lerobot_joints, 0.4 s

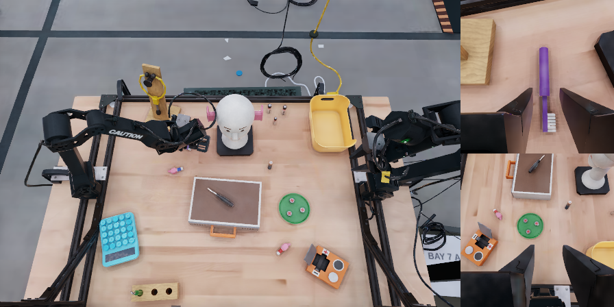R joints 3 43 73 -87 1 3, -4 -321 290, 0 54 -84, 100 -1 -1, 30. L joints 20 103 52 -18 -28 -51, 196 146 45, 56 -15 -82, -25 -97 1, 27. Camera -308 -17 1031, 40 2 -91, 1 -100 -1
{"right_j1.pos": 2.6, "right_j2.pos": 43.4, "right_j3.pos": 72.9, "right_j4.pos": -87.2, "right_j5.pos": 1.2, "right_j6.pos": 3.1, "right_grip.pos": 37, "left_j1.pos": 19.8, "left_j2.pos": 102.6, "left_j3.pos": 52.4, "left_j4.pos": -18.4, "left_j5.pos": -28.5, "left_j6.pos": -50.9, "left_grip.pos": 34}

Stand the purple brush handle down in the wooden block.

{"right_j1.pos": 2.6, "right_j2.pos": 43.4, "right_j3.pos": 72.9, "right_j4.pos": -87.2, "right_j5.pos": 1.2, "right_j6.pos": 3.1, "right_grip.pos": 37, "left_j1.pos": 21.8, "left_j2.pos": 105.8, "left_j3.pos": 52.6, "left_j4.pos": -14.3, "left_j5.pos": -27.6, "left_j6.pos": -48.7, "left_grip.pos": 35}
